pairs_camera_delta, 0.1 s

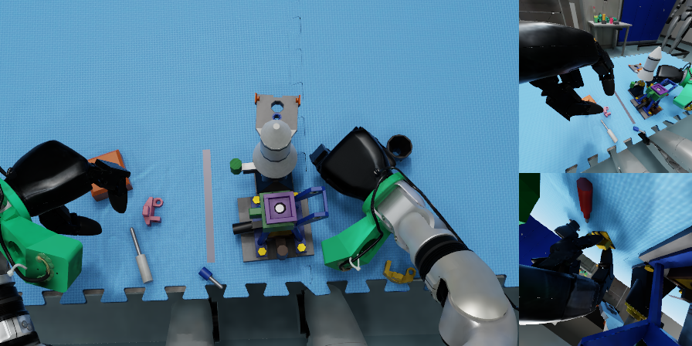R 126 -10 1064, 9 -11 99, -87 -49 2, 17, tips -2 71 133, -2 95 131, -43 38 56. L -185 52 876, 34 42 84, -73 68 -5, 25, tips 10 -70 132, 9 -99 133, -37 -38 67. Camera 1040, 0 -29 -96

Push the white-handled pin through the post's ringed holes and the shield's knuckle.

R: position x=+3 y=-1 z=+2 rotation rx=+0.0 ry=+0.4 rz=-0.5 grip=+8 thumb thumb_x=+0 thumb_y=+0 thumb_z=+0 index index_x=+0 index_y=-1 index_z=+0 middle middle_x=+0 middle_y=+0 middle_z=+0 | L: rotation rx=+0.0 ry=+0.1 rz=+0.0 grip=+6 thumb thumb_x=+0 thumb_y=-1 thumb_z=+0 index index_x=+0 index_y=+1 index_z=+0
